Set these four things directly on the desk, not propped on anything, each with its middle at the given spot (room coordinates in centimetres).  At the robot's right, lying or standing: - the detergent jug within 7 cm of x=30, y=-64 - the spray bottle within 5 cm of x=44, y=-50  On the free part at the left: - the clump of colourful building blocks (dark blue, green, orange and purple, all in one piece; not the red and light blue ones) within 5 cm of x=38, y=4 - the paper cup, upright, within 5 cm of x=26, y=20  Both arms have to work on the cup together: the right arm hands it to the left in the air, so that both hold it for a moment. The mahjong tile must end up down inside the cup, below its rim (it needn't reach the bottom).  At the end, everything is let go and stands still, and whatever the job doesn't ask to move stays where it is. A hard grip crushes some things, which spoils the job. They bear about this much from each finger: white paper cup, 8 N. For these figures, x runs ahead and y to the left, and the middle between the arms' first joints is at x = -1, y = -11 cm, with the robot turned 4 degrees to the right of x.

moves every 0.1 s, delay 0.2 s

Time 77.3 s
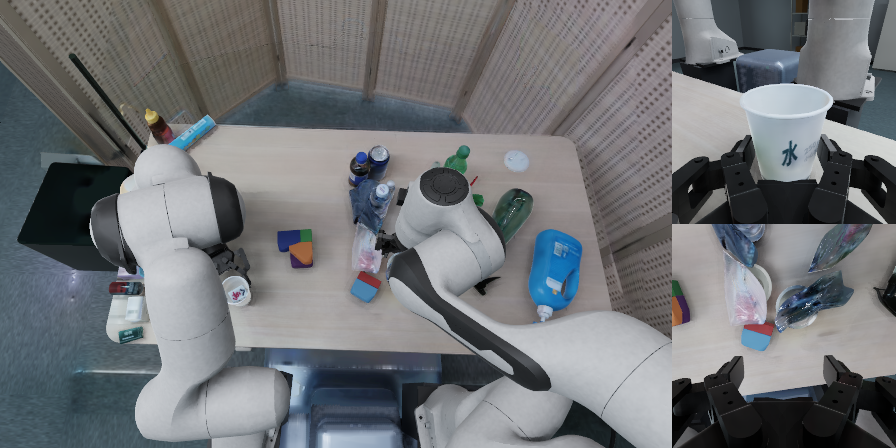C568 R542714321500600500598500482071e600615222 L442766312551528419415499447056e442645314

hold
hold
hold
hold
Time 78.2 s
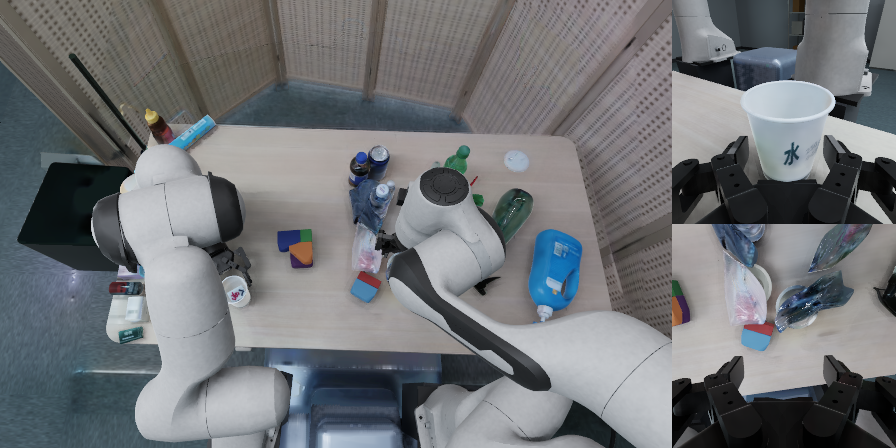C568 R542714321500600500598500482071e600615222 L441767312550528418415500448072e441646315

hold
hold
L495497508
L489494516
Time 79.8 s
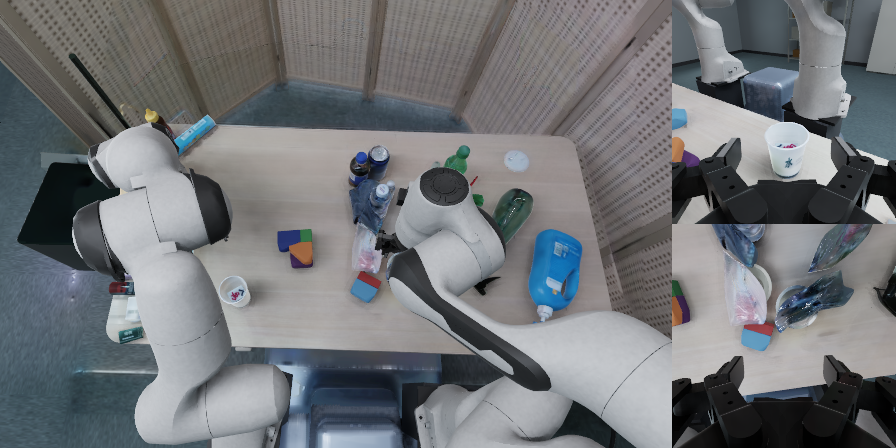C568 R542714321500600500598500482071e600615222 L429739333550528418415500448080e437643312

hold
hold
hold
hold
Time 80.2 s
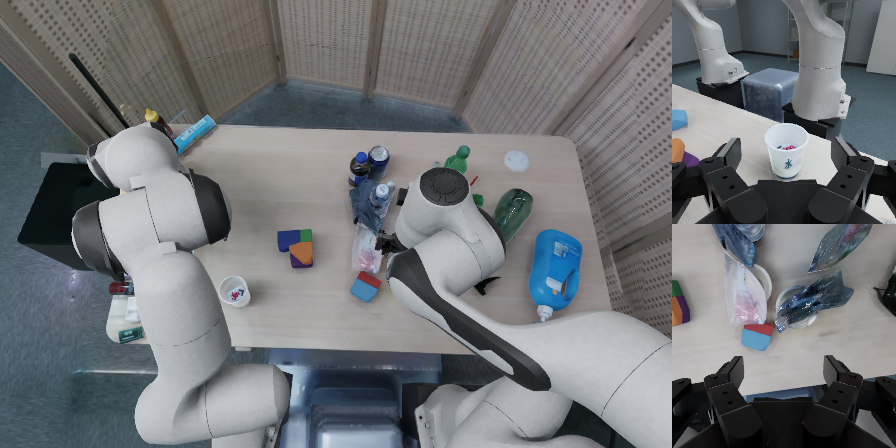C568 R542714321500600500598500482071e600615222 L429739332550528418415500448080e437642312

hold
hold
hold
hold
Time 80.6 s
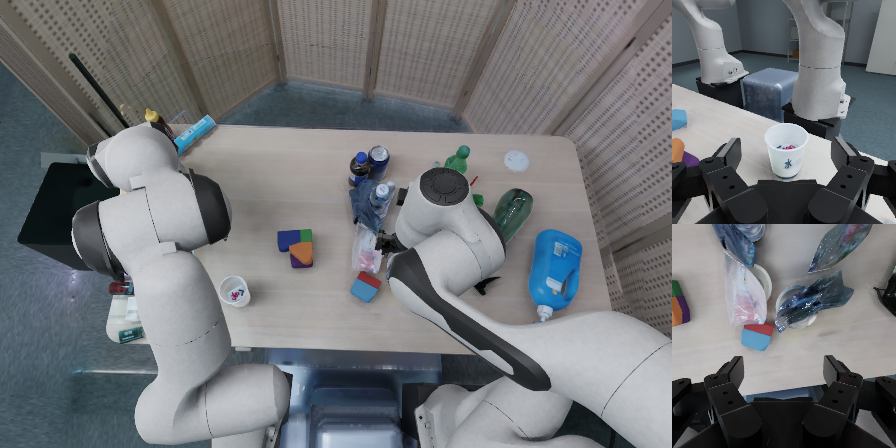C568 R542714321500600500598500482071e600615222 L429739332550528418415500448080e437642312

hold
hold
hold
hold
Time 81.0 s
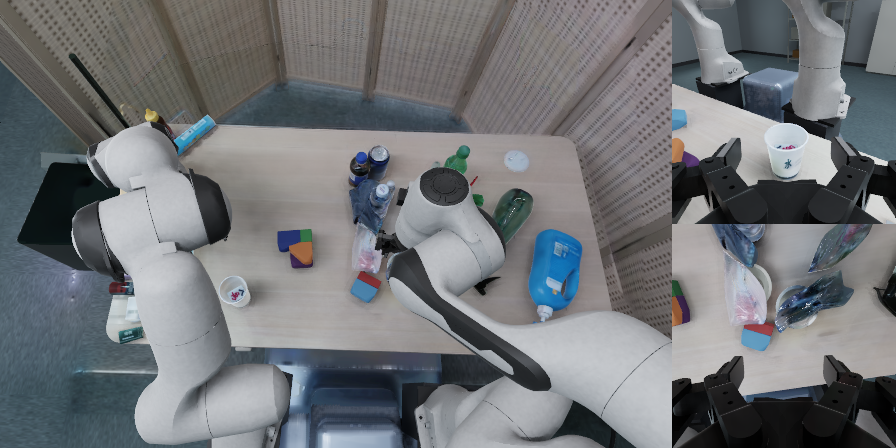C568 R542714321500600500598500482071e600615222 L429739332550528418415500448080e437642312

hold
hold
hold
hold
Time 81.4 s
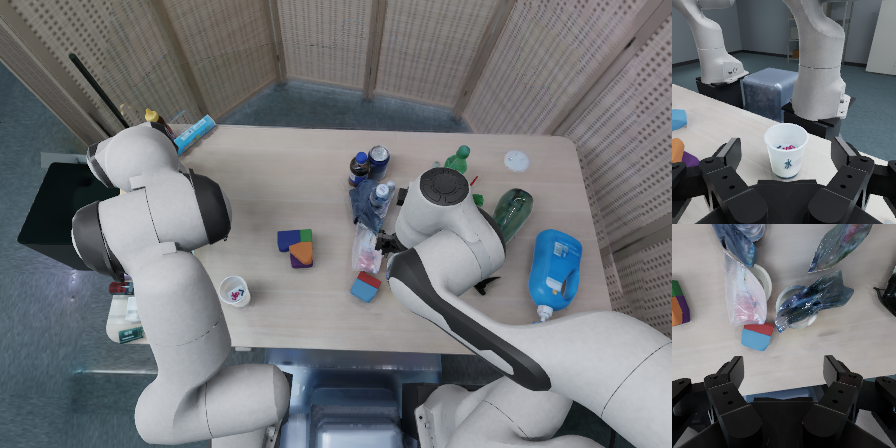C568 R542714321500600500598500482071e600615222 L429739332550528418415500448080e437642311

done
